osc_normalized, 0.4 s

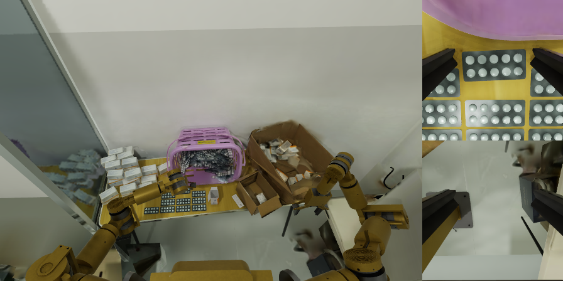R 358 -466 134, -2 0 -100, -1 -100 0, 91. L 579 168 6, 30 1 -95, 4 -100 0, 90. Camera -84 -6 1234, 65 0 -76, -1 -100 -1

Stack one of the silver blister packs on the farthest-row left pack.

[0.000, 0.000, 0.000, 0.000, 0.000, 0.000, -1.00, -0.001, 0.006, -0.027, 0.007, -0.001, -0.001, -0.79]
